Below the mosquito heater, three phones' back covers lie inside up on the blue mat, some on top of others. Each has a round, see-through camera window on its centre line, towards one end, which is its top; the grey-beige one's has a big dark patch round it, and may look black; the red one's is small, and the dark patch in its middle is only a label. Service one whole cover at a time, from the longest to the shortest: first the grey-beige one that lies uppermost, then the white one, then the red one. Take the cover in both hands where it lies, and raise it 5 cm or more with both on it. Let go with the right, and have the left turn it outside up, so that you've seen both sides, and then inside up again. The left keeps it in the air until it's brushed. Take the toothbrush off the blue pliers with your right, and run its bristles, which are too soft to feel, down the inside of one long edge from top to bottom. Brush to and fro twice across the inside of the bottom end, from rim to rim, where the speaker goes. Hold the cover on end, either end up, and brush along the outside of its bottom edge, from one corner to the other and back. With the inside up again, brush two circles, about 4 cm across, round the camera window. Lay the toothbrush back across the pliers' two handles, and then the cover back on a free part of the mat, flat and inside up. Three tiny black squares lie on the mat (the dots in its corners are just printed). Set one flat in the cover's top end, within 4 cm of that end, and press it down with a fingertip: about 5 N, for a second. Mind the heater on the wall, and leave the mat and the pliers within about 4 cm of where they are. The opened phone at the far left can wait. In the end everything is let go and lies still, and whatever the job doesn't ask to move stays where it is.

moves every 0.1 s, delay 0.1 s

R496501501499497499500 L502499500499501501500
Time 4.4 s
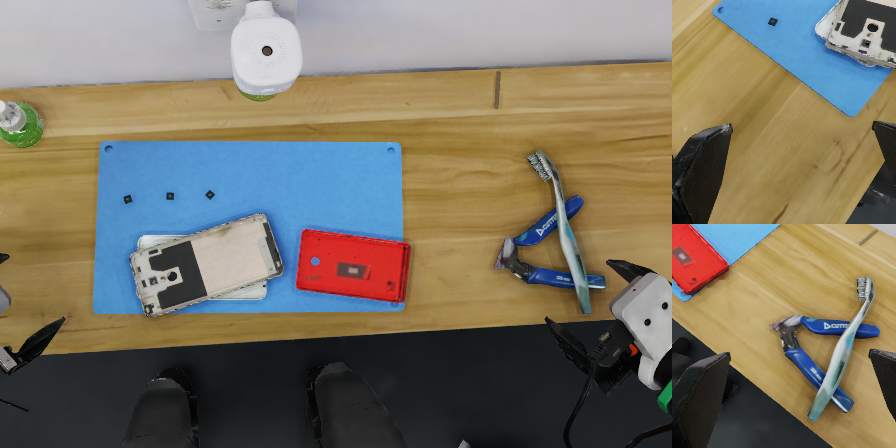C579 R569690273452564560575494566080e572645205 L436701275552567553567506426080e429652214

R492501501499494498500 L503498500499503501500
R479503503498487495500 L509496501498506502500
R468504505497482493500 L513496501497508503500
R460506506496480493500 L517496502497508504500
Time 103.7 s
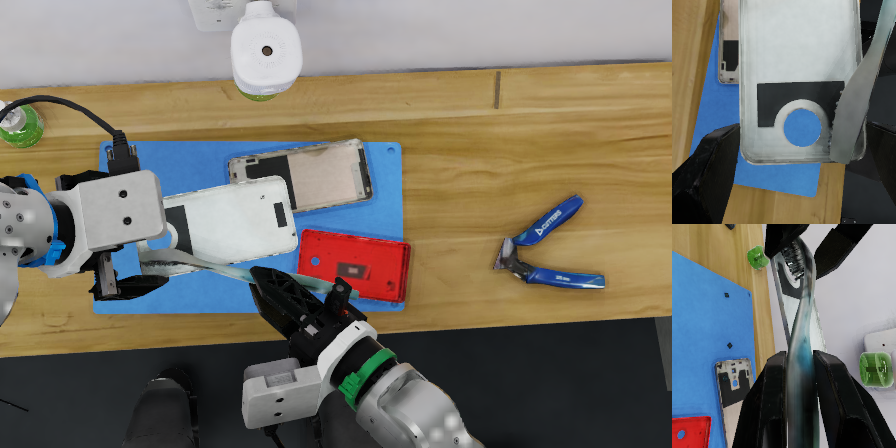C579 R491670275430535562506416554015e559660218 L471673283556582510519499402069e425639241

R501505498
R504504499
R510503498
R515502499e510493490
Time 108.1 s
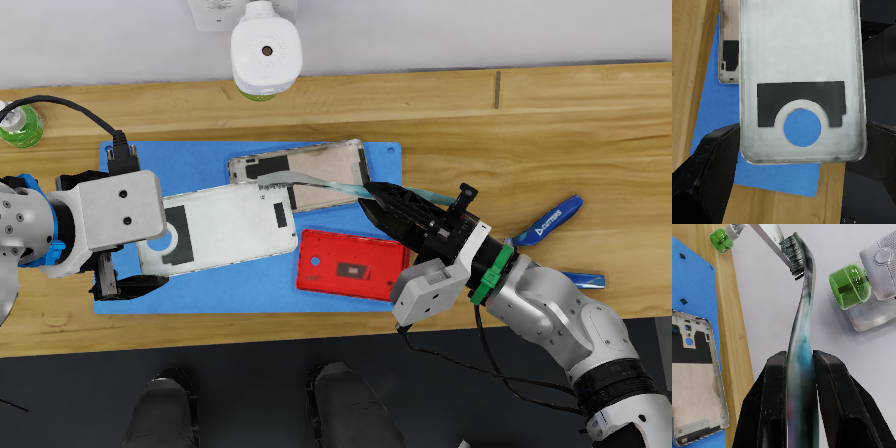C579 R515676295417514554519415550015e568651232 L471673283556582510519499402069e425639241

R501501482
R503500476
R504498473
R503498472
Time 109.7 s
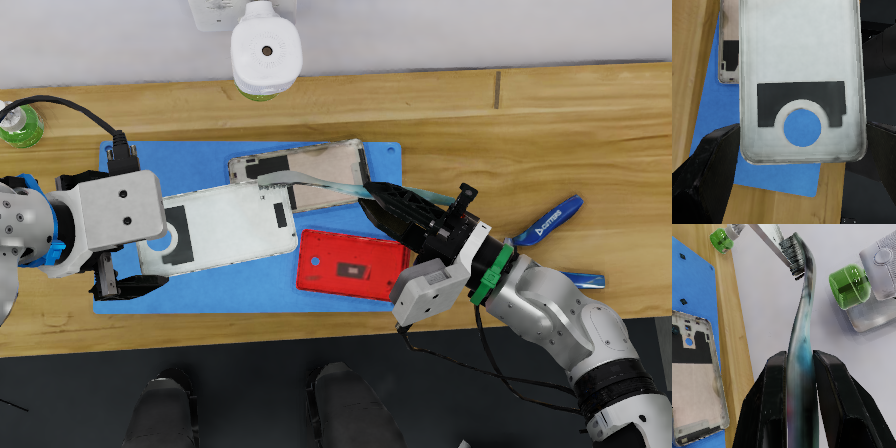C579 R515676295417514554519415550015e568651232 L471673283556582510519499402069e425639241

R502501481
R503499476
R503498473
R502498473
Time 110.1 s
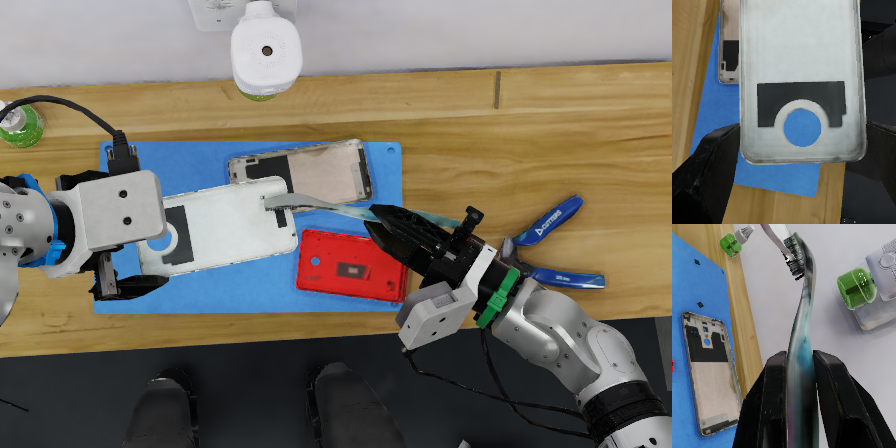C579 R517677288417515554519417552015e570650228 L471673283556582510519499402069e425639241

R502498478
R501498484
R499496492
R499494495e501500493
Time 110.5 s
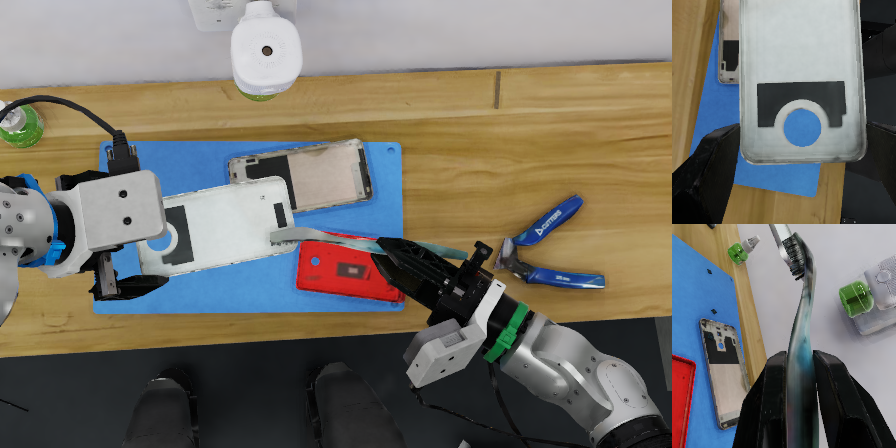C579 R518676282417514554519416551015e572648222 L471673283556582510519499402069e425639241

R499485497
R499477498
R499475501 L500500500501500497490
R500480502499500501490 L501499500502499495490
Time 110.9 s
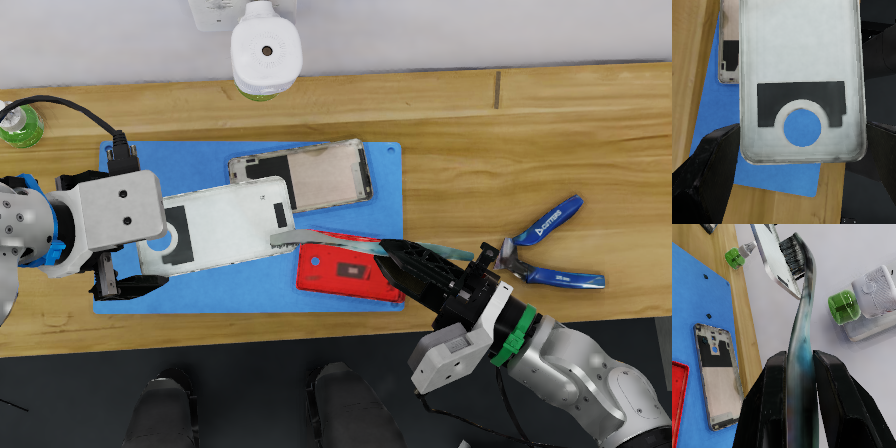C579 R518670281417514554518416550015e574646220 L471673283556582510519499402069e425639240

R501478503498499502490 L502495500504498488490
R501473503 L504492501507497483490
R500469504498499502490 L505490502509496478490
R498468503498499502490 L506487503510496477490
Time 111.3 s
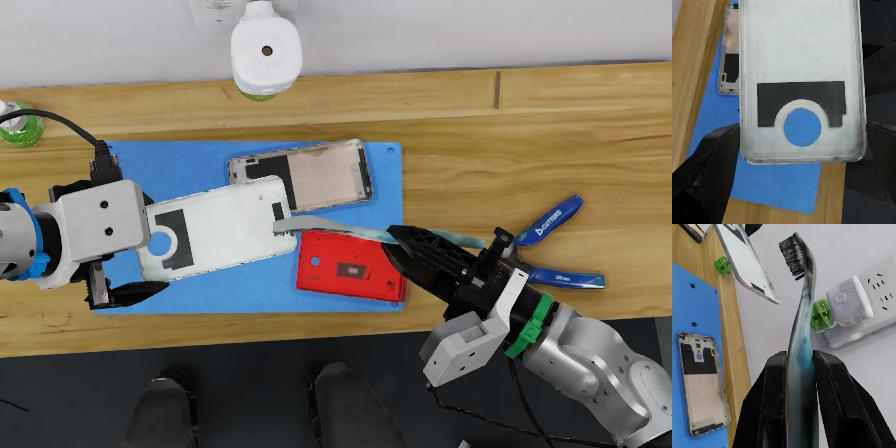C579 R519662283416514553519416551015e577642220 L471673282567573515522500402069e425641235

R497470503498498502490 L506486504510496477490
R495469502498498502490 L505486504511496477490
R494470502 L504487503510495477490
R492471501499499502490 L503488502510495477490
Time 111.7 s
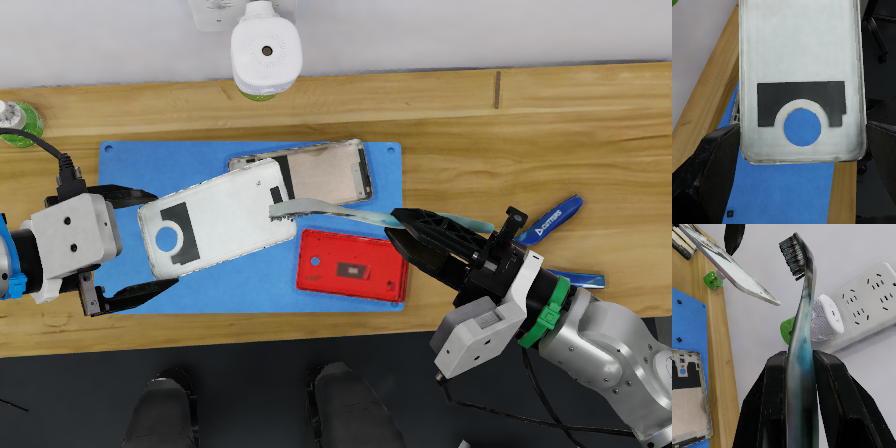C579 R518651284415513551519418553015e579636222 L472670283582551525528503404069e426647228

R491473501 L503487501510495477490
R490474501499499502490 L503488500510496477490
R489476499499498501490 L503489499509496478490
R488478499498498501490 L503490499509496478490
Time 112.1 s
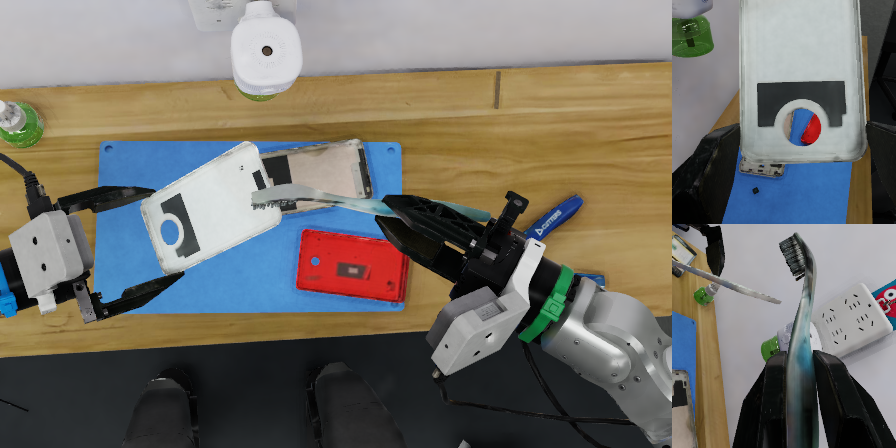C579 R515641284414511549521419554015e580632224 L473667284590523536535506407069e431653222

R487481498 L503490498509496477490
R486483498498499501490e499500507 L503490497509496477490
R486486496e499502507 L502491497508496478490
R487488497499499501490 L502492497507497480490
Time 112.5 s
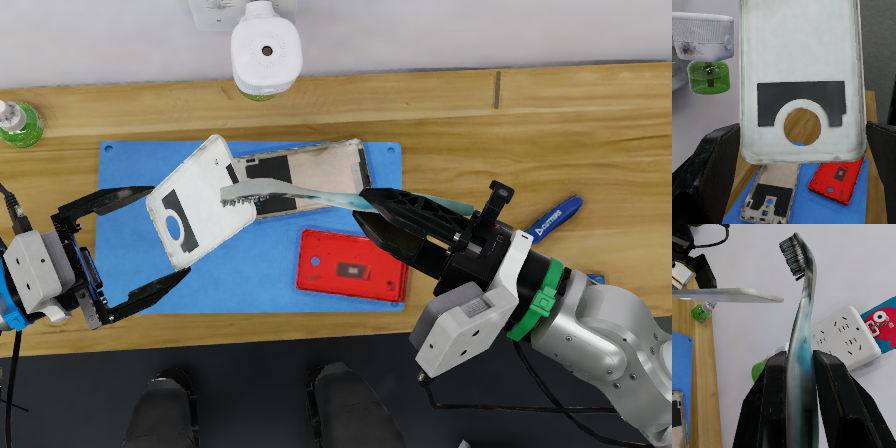C579 R510634283412510547521420556015e581630226 L474663284591495542542506410069e437659220

R491493498 L502494497505498485490
R492496498499500501490 L502494497505499487490
R492498498 L502495497505499488490
R492497498 L503496497504499488490
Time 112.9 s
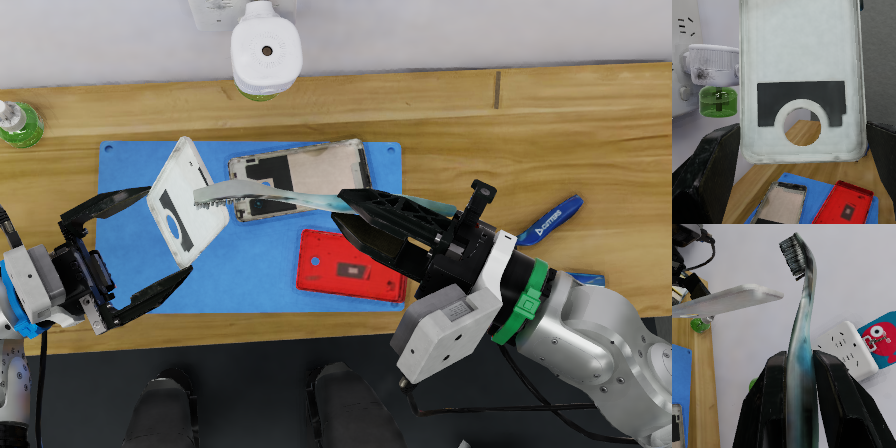C579 R506631282412510546521420557015e580630229 L475661284586476544546504411069e443662220

R493497499499500500490 L503496497503499489490e505502501
R495499499 L503497497502500492490e501500500
R495499499 L504497496503500491490
R494499499499500501490 L505496496504499489490
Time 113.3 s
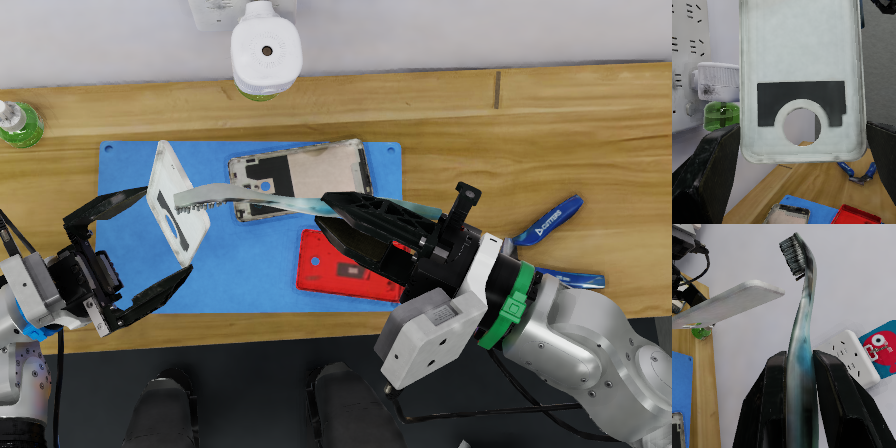C579 R503629281411510545521421558015e580630231 L474660284582465545549503413069e445663221

R495498499 L505497496503500490490
R498500500 L504498497502501494490
L503499497501501497490
Re501495501 L503500497
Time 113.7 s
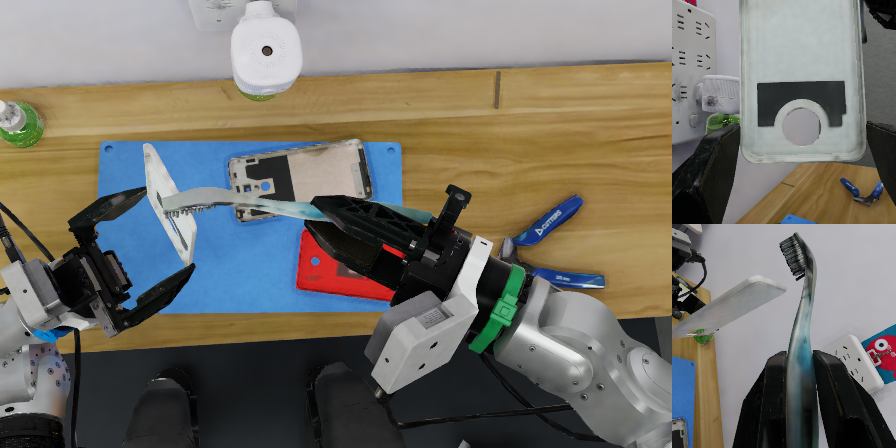C579 R502629281411509545521422559015e579630232 L475659283578457545550502414069e447664222

Re501495501 L503500497e496499499
L504500497e496498499
L504501497
R501500502 L502501499
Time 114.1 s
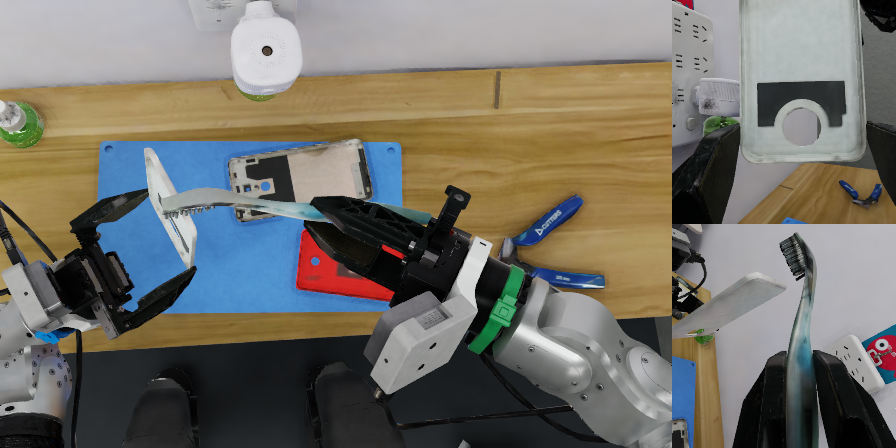C579 R502629281411509545521422559015e579630232 L475659283578455544550502413069e446664222

hold
hold
hold
hold
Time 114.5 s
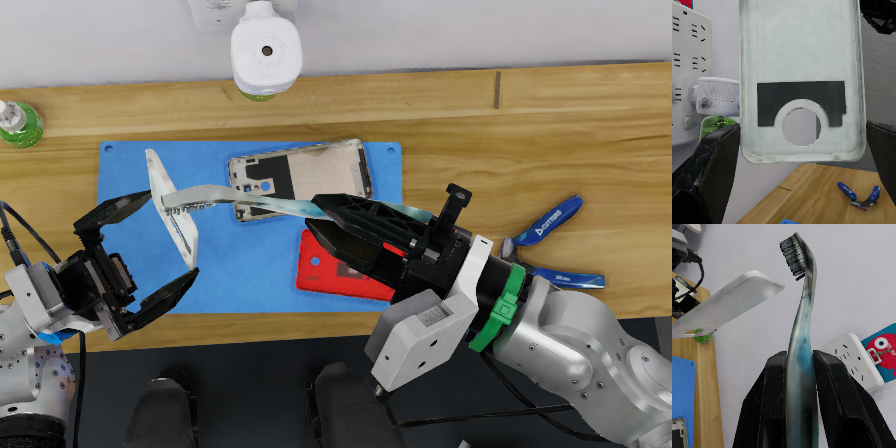C579 R502629281411509545522422559015e579630232 L476659283578455544549501413069e447664222

hold
R501507497499498499490
R501514493499496499490
R501517493499497498490
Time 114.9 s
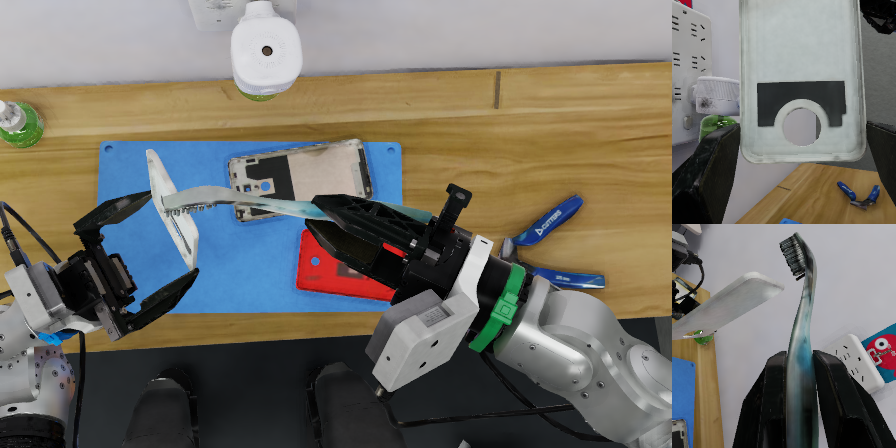C579 R502630281411509544521422559015e579630231 L476659283578455544549501413069e446664222

R501516495
R500511497
R500509498
R498505501
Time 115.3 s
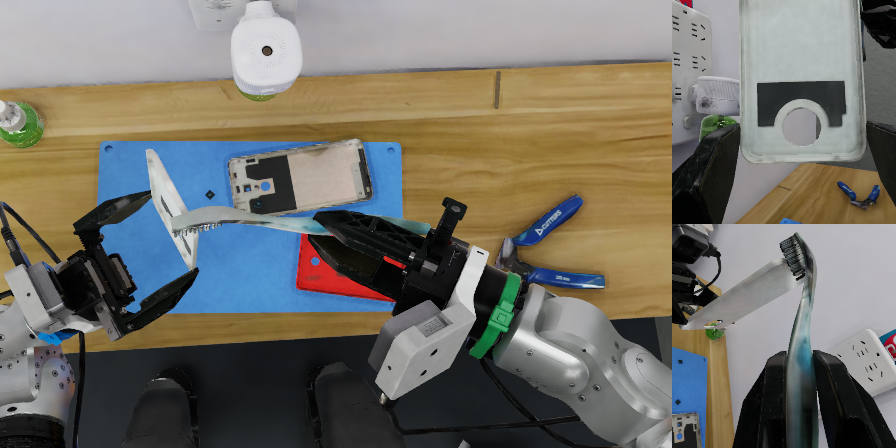C579 R503635279410511543519422560015e579631230 L476660283578455544549501413069e446663222

R497503504 Le493497500
R493501510 Le493497500
R491503515
R488504520
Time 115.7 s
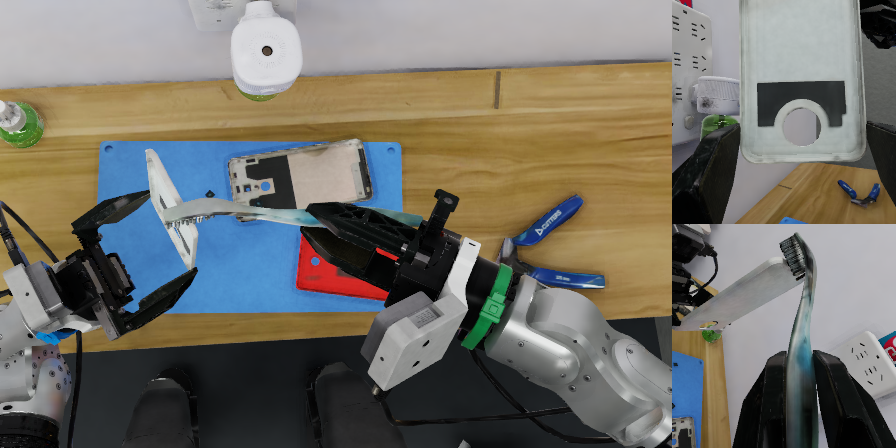C579 R501634281410510542519422559015e578633232 L475659283578455544549502413069e445663222

R487506523
R488506523
R489506522
R492505516
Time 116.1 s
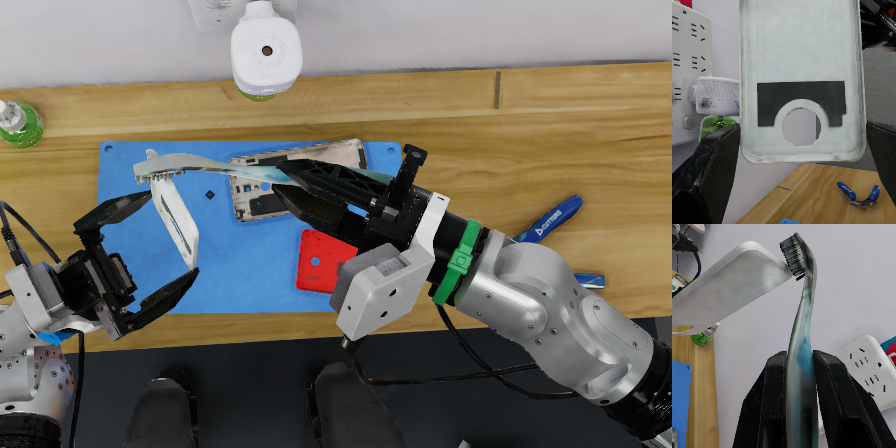C579 R496635289410510542519422560015e574637240 L476659283578455544549501413069e445663222

R494504511
R499503503
R502500497 Le494497501
R506499488 Le494497501
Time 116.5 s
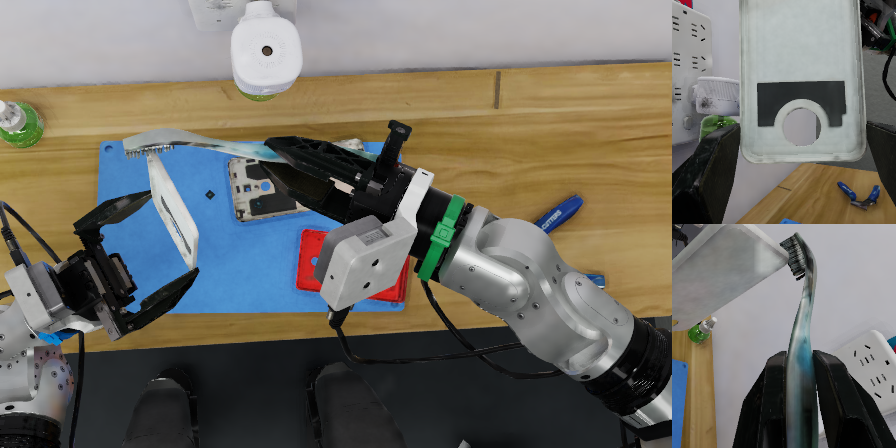C579 R494636292410511542519423561015e572638243 L475659283578455544549501413069e445663222

R509497481
R511495477
R511495474
R510494475
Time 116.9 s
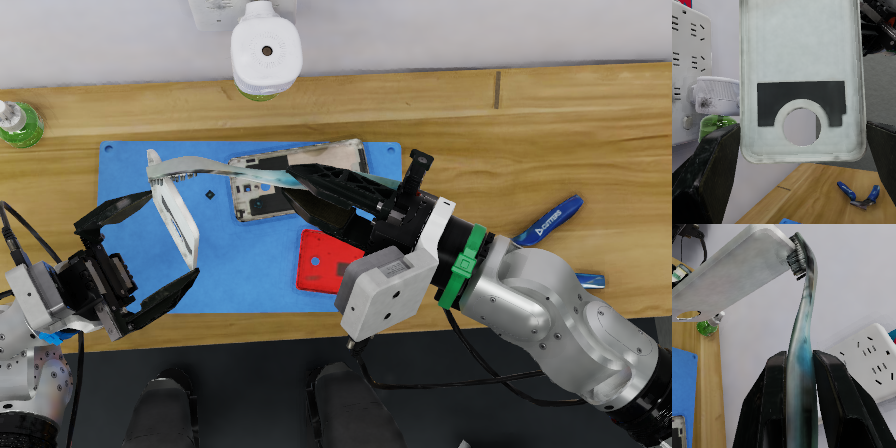C579 R499637287411513543518422560015e575636237 L476660283578455544549501413069e444662223

R509494476501498502490
R506494482501498502490
R503494487
R501491493
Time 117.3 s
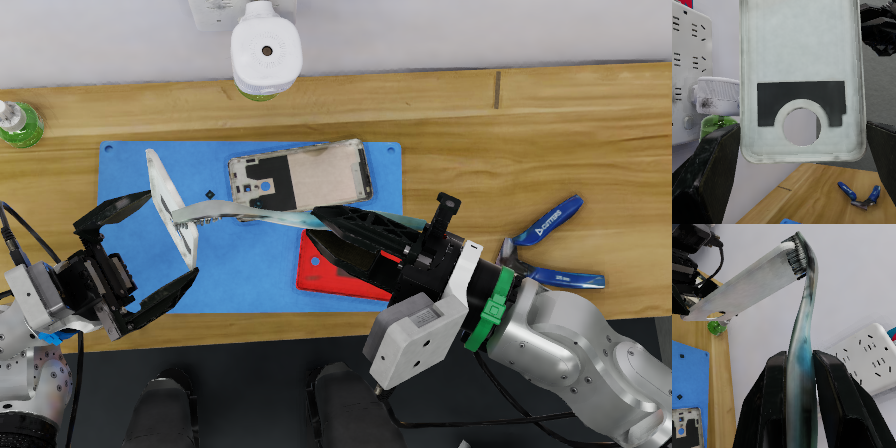C579 R502637280411512543518422560015e579632230 L476659283578455544550501413069e443662223

R500490496
R499481497 L500500500499500501490
R499475498 L500501500
R502484501 L500506500495501508490
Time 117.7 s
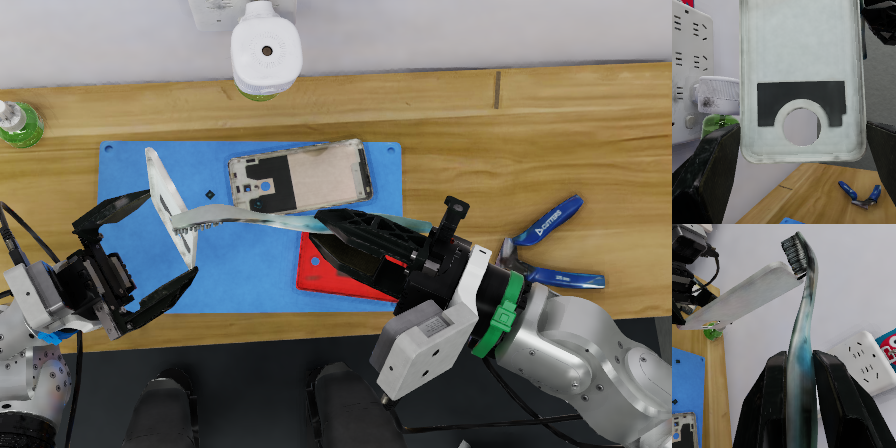C579 R503632279410511543518421559015e580630230 L475659283578456544550501413069e442662223

R506497503 L500511500492501513490e481489495
R511509508 L501515500490501519490
R515514512 L501516501489501519490
R517519513 L501517501488501520490
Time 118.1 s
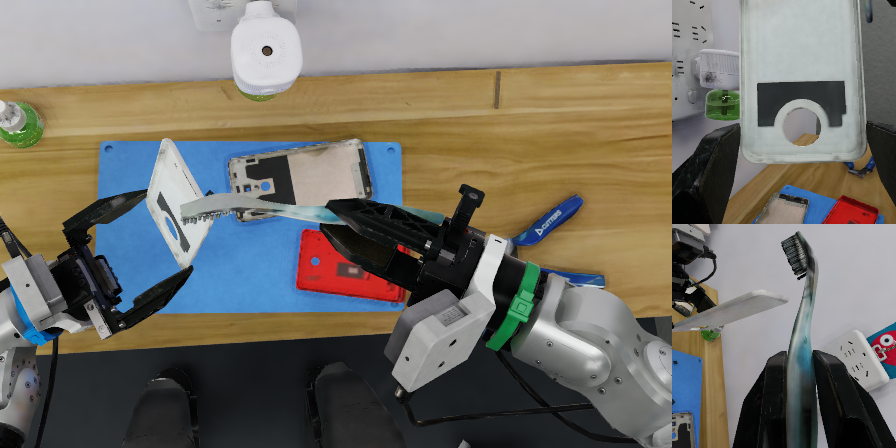C579 R505631281410511542519423560015e580629229 L474663283584473548550501413069e437658221

R517523513 L500518501488501520490
R515525511 L499518500488500521490
R514527510500500499490 L498518501489500521490
R508528506500502496490 L498517500489500521490
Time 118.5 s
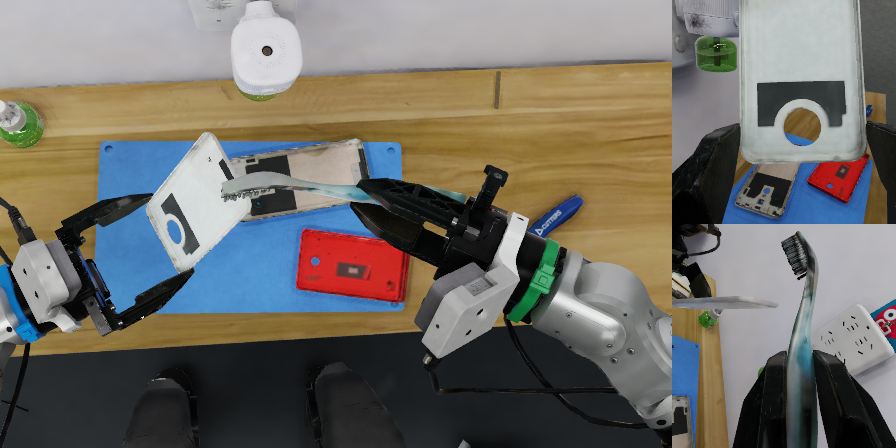C579 R511638286410510543520422560015e579633229 L474669284587501549549500413069e430652220

R504528503500504493490 L497517501489500521490
R496527499500506490490 L497517501489500521490
R491527497501508489490 L496517501488500521490
R485527493501509487490 L496517501488500521490
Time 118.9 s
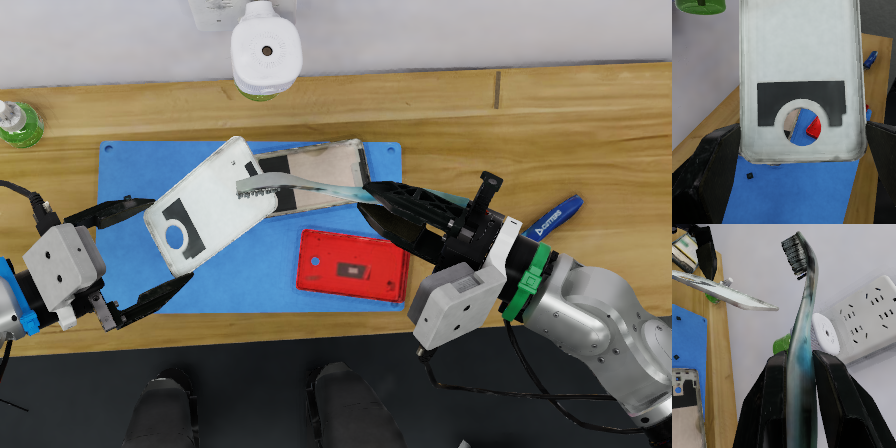C579 R512648287414518548516421559015e578636228 L473675284584530545548500412069e425646222

R482528492501510486490 L495517501489499522490
R479529490501511486490 L494517502489499522490
R478529490502511486490 L493518502489499522490
R480530491502510486490 L492518504489499521490
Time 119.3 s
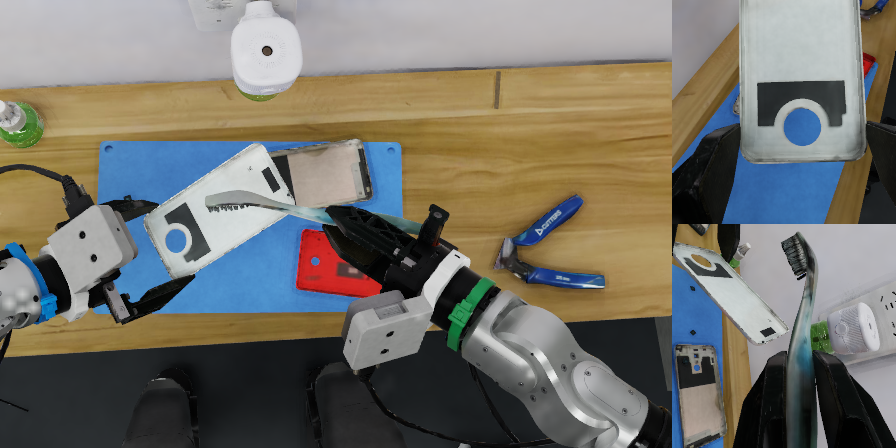C579 R505658285424531557510418557015e576641229 L473680284574555538547499412069e423642227

R483530492502508488490 L491517504490499520490
R488524492501506491490 L491513503492499516490
R491521493500503493490 L493510502494499512490
R494518496500502495490 L494507503496499509490
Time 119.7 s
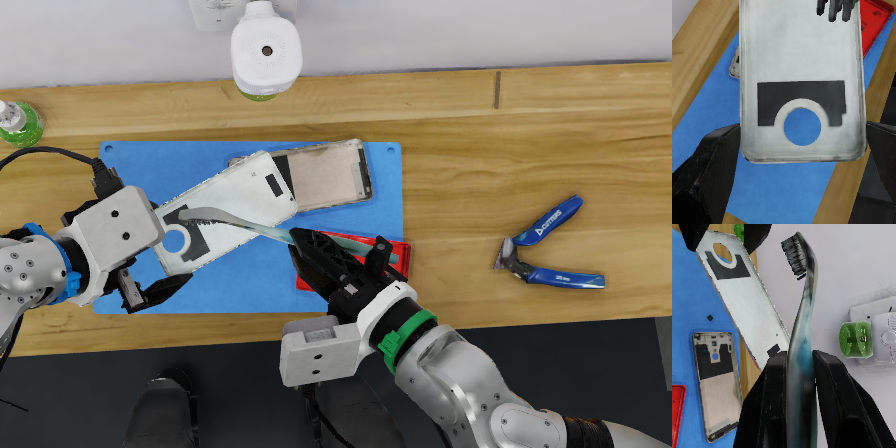C579 R499667282434539564504417555015e569650231 L472686285561573530546497411069e424640235

R494515497500501497490e489513494 L495504504498499508490
R494512497501501498490e490512493 L495503505499499507490
R495509497 L495502505499499506490
R496507498501500498490 L497501506500499504490
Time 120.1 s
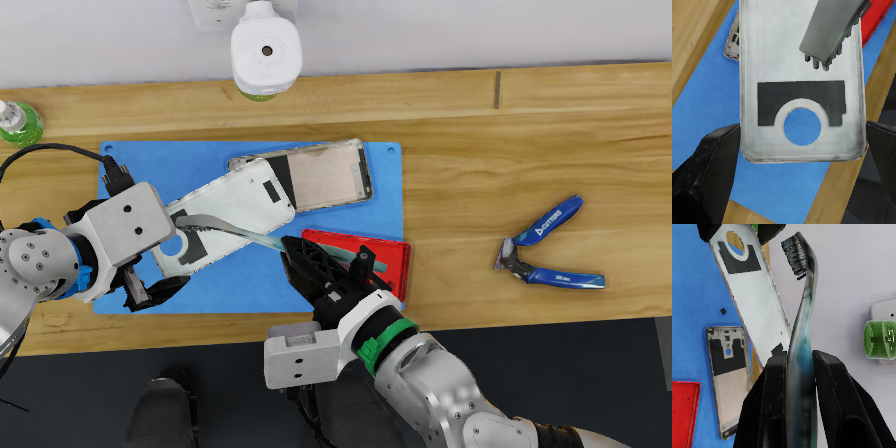C579 R498673282437542565502417555015e566653230 L471688284555580526546497411069e425640238

R495506496 L496500506500499503490
R495506496 L496499506
R496506497 L496498506
R496504497 L496498506502499502490
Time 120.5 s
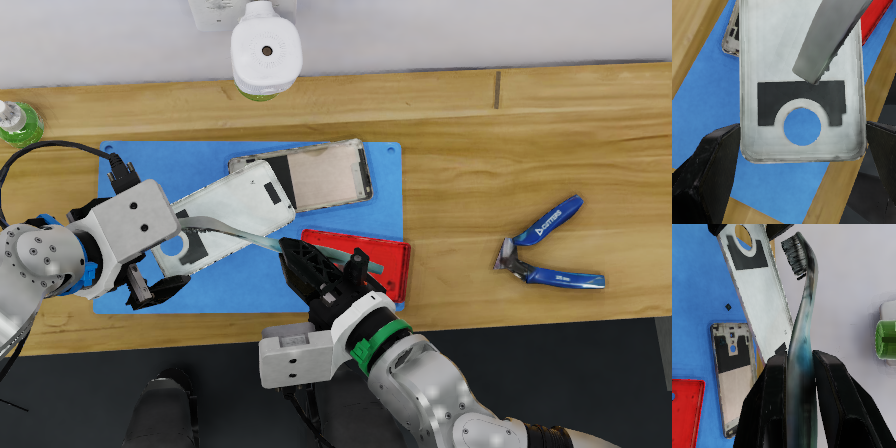C579 R497676282438543566500416555015e565654230 L471689284553581524546496411069e425640239

R496501496 L497497506502499502490
R496499496 L497497505
R496499496 L498498503
R496499496 L499498503
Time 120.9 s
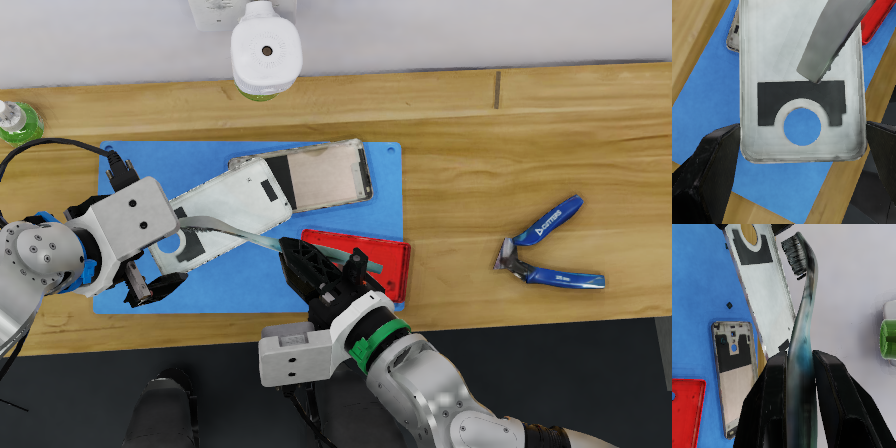C579 R497677282439543566500416554015e565655230 L470688285551582525547498412069e426640239

R496498496 L500499502
R497498496
R498498497
hold
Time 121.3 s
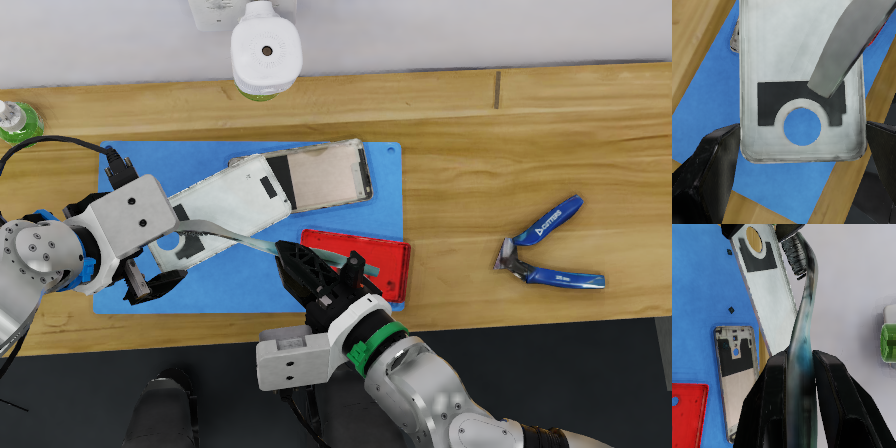C579 R497677281438543565500416555015e564655230 L470688286551582526547498412069e426640239

hold
hold
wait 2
R499507499500502499490
R498513497501502499490
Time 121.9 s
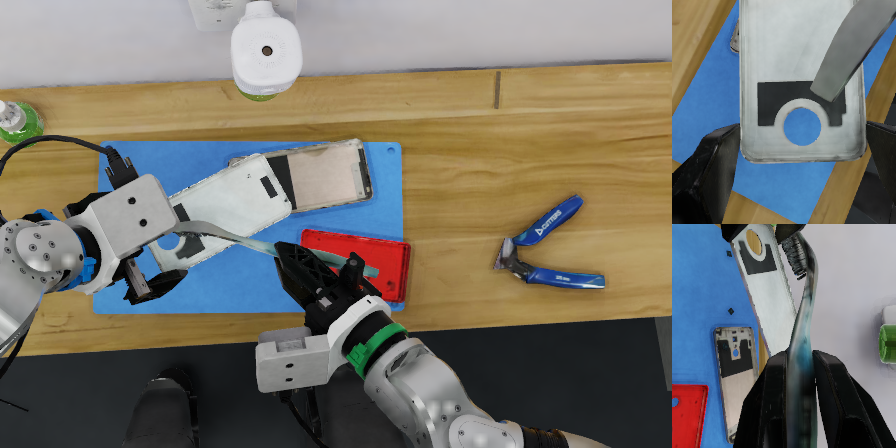C579 R496677281438542566501416555015e564655229 L470688286551582526547499412069e426640239

R500517498501502498490
R501517499
R500513499
R499512499
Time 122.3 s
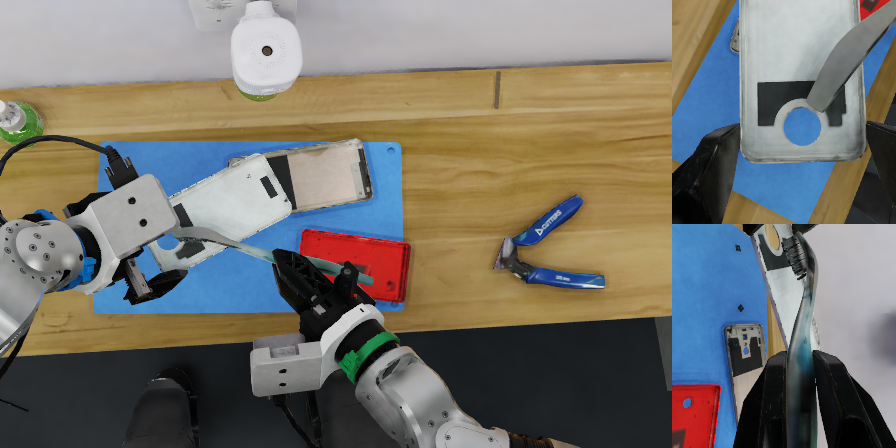C579 R496682280439543567501416554015e563656228 L470688286551582526547499412069e426640239

R499509499
R500507499
R499502505499500498490
R497500512498500496490
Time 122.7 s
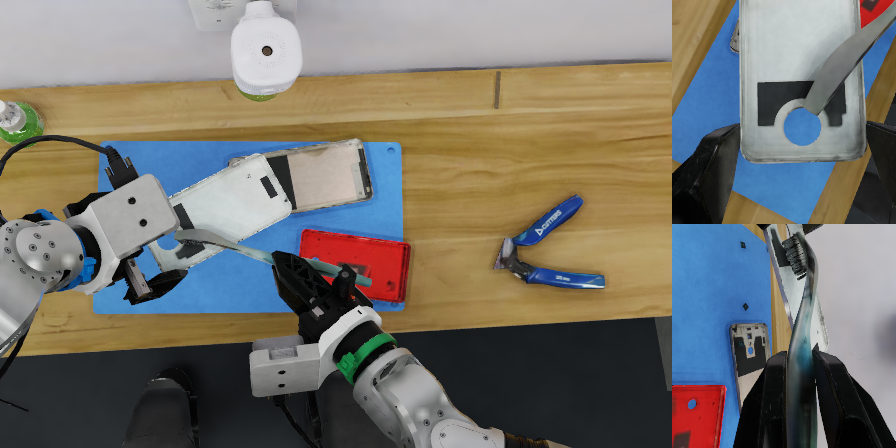C579 R496684280440542567500415553015e562657228 L470688286551582526547499412069e426640239

R493499515498500494490
R490499514498500495490
R488500510499501496490
R486500506500501497490
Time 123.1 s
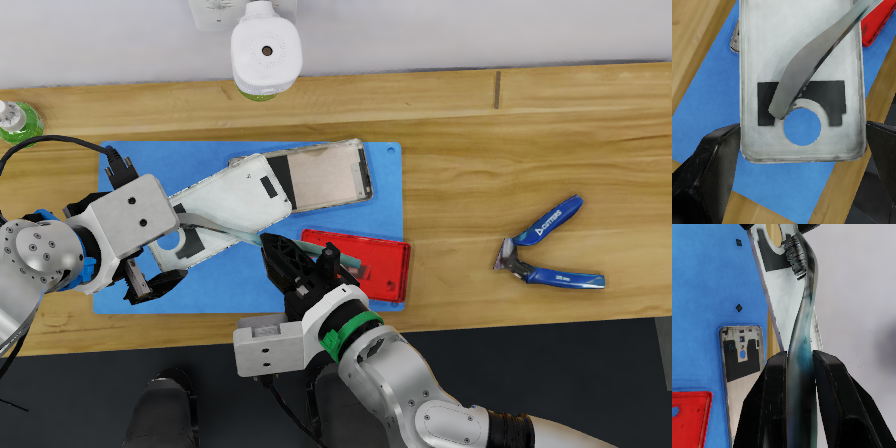C579 R493683284441547566496417555015e559658233 L470688286551582526547499412069e426640239

R486501500500501499490
R487501497501501500490
R490503492501500503490
R493504488502500504490
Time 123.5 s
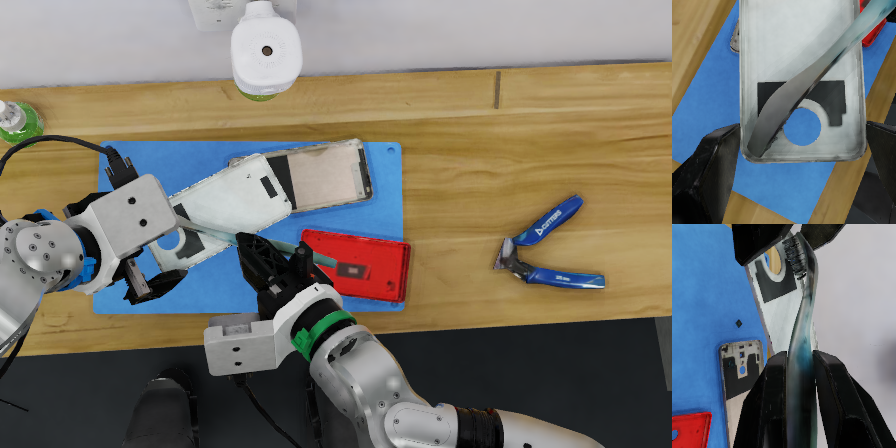C579 R487683284442547566496417555015e554660234 L470688286551582526547499412069e426640239

R498504485502500506490
R500503484502500506490
R505503485502499506490
R509502486502499505490
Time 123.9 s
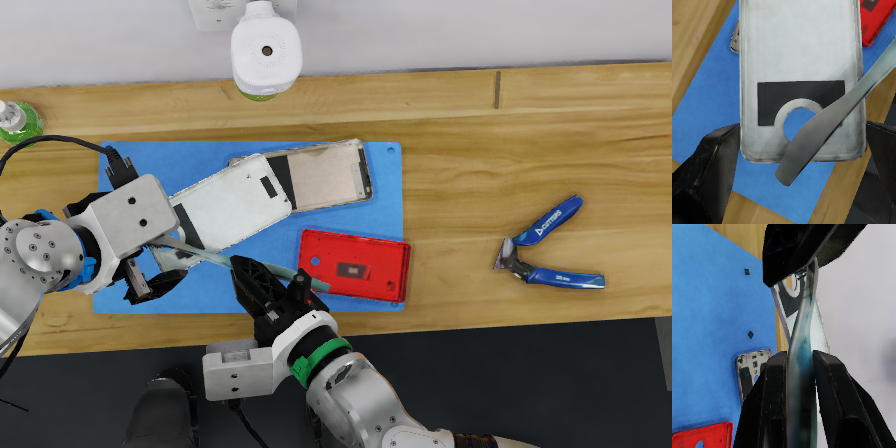C579 R487685279439542568502416554015e554661229 L470688286551582526547499412069e426640239

R512501490501499504490
R513499494501499504490
R514498501500499501490
R513499505499500500490
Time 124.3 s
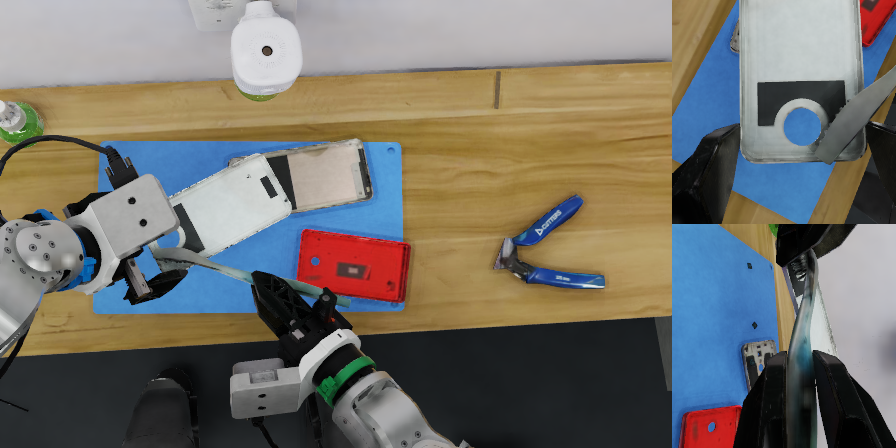C579 R492686276438538568504415552015e559659225 L470688286551582526547499412069e426640239

R510497510498500497490
R508497514498500496490
R503495517498500494490
R500497518498500494490
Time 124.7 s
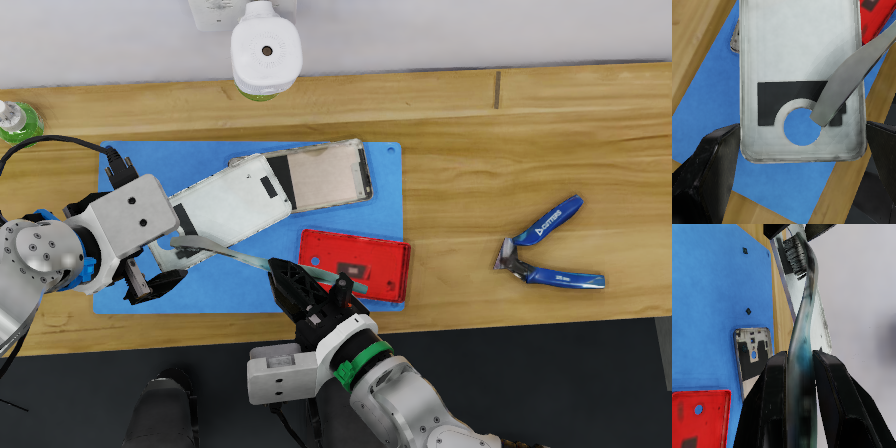C579 R495684279439541568501415553015e562657227 L470688286551582526547499412069e426640239

R495497516498500494490
R490498514498500495490
R487500510498501496490
R486500506499501497490
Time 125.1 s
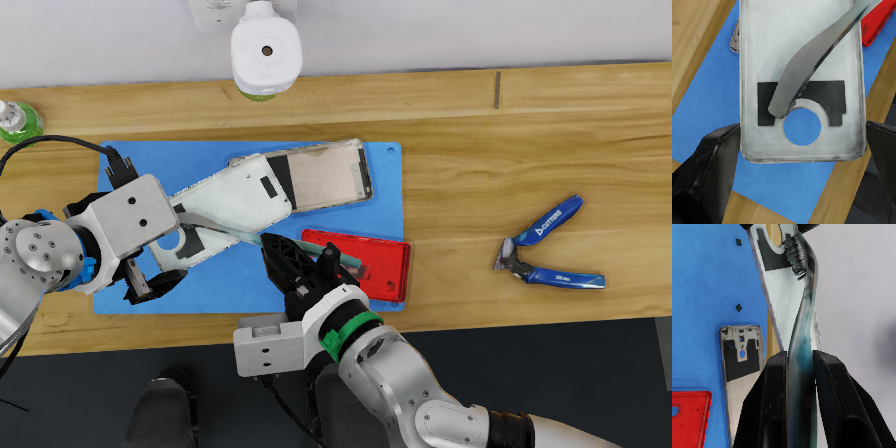C579 R493683284441547566496416555015e559658233 L470688286551582526547499412069e426640239

R487501501500501499490
R488501497501501501490
R490503492502500503490
R493503488502500505490
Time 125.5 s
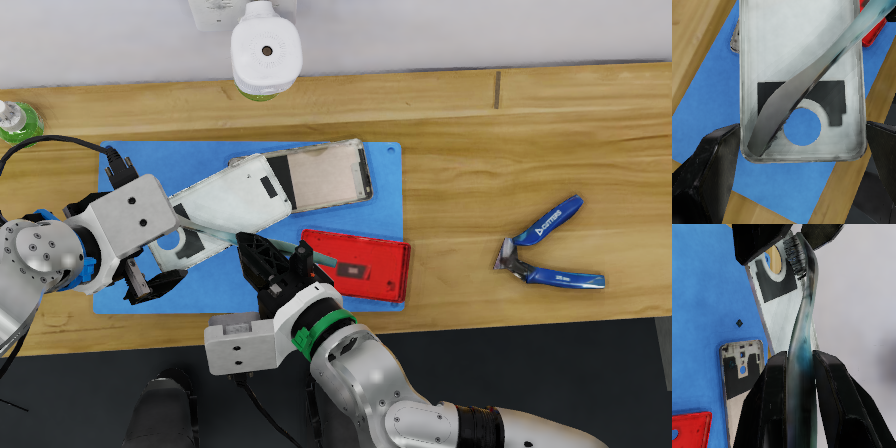C579 R487683284442547566496417556015e554660234 L470688286551582526547499412069e426640239

R497505485502500505490
R500503483503500506490e504504479
R505503485503500506490e508501479
R509502487503499505490
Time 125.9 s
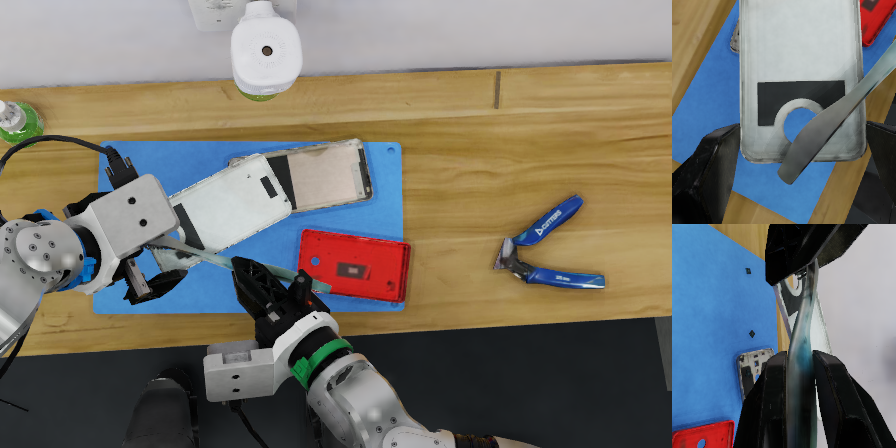C579 R487685278439542567503416555014e555661229 L470688286551582526547499412069e426640239

R514500494502499503490
R514499495500499503490
R513498501499499502490
R513498505499500500490
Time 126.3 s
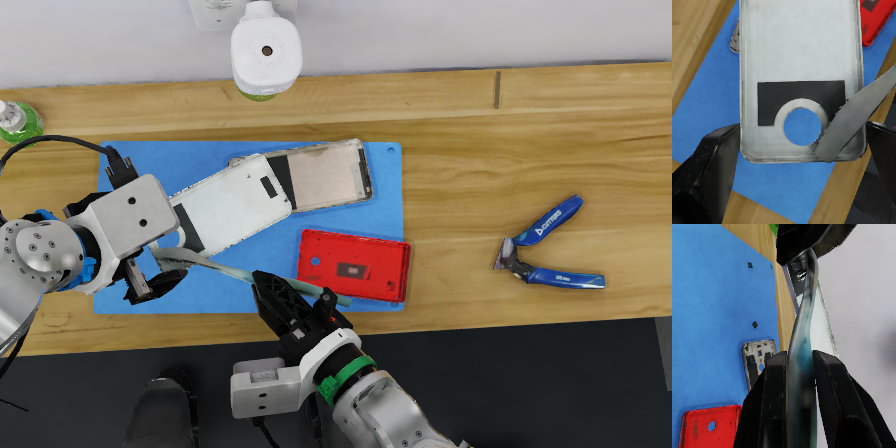C579 R492686276438539568504415552014e559659225 L470688286551582526547499412069e426640239

R511497510499500497490
R508496514499500496490
R503496517498500494490
R500497518497500494490
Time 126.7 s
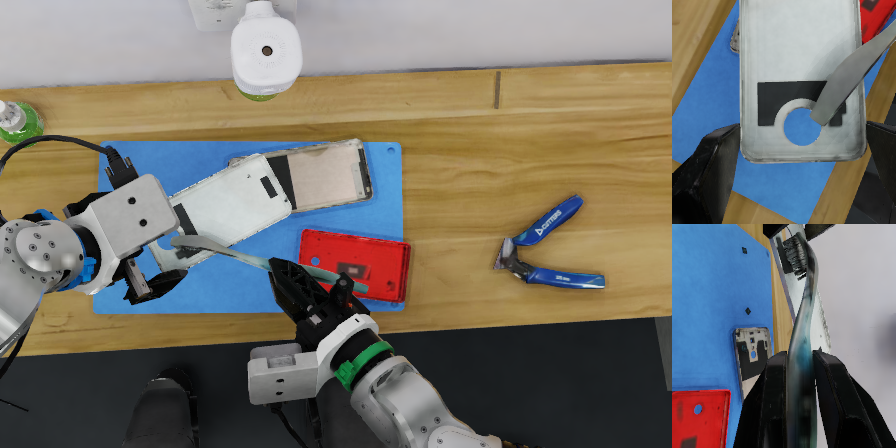C579 R495684279439541568501415553014e561658227 L470688286551582526547499412069e426640239

R494497516498500494490
R490498514498500495490
R493498508498501496490
R499495504
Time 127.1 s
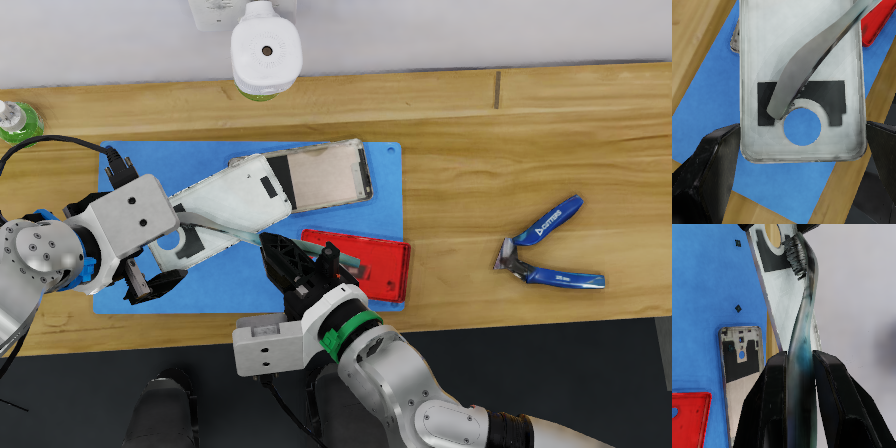C579 R493683285441547566496417555014e559658233 L470688286551582526547499412069e426640239

R501485502
R500474502
R500479502
R501489502
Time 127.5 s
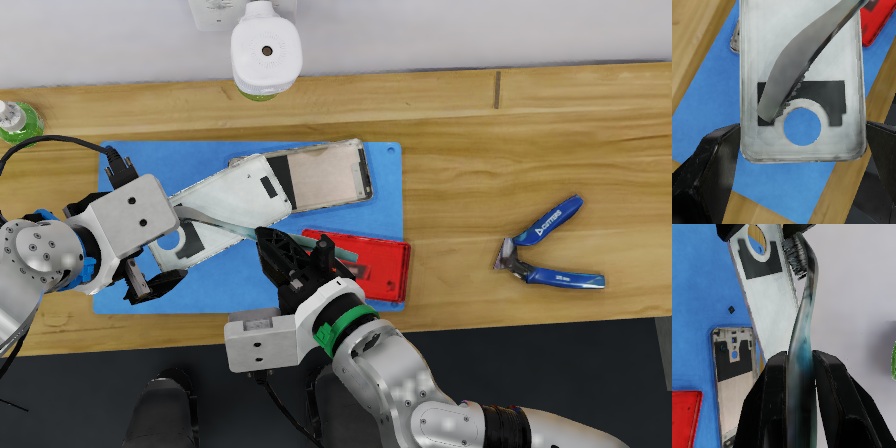C579 R492678285442548566495417556014e558657235 L470688286551582526547499412069e426640239

R501497502
R501498502
R501498502
R501498502
R500498502
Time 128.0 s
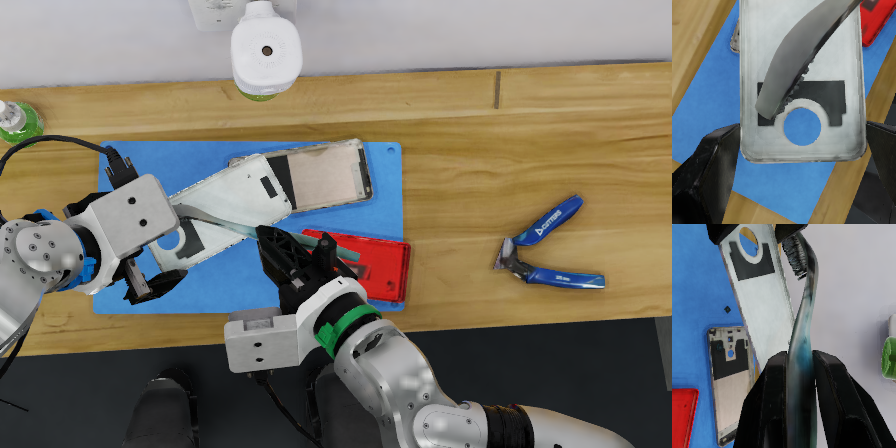C579 R493677285442548566495417556014e558657236 L470688286551582526547499412069e426640239

hold
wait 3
R503501501499502502490
R507501501497505504490
R516502502493510508490
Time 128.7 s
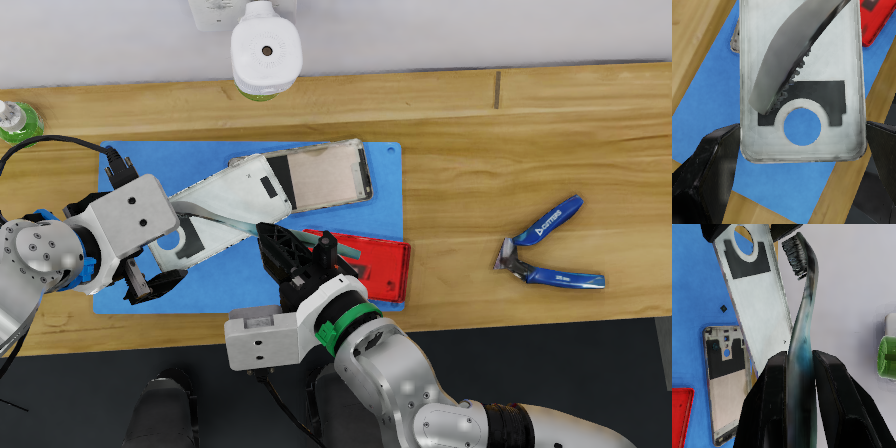C579 R493676285443548567496417555014e558657235 L470688286551582526547499412069e426640239

R524502501490513511490
R532501503489516513490
R537500504489516514490
R539499505490516514490
